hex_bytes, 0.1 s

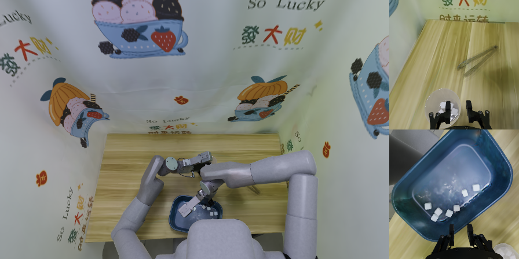R 18 1156 238, -12 99 -8, -63 -1 78, 24. L 44 1134 398, 73 65 22, 22 8 -97, 28. Camera 1272, -2 88 47, 100 2 0

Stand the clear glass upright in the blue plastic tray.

88986B8E882A8096D5AE67D08098657D680181D98C
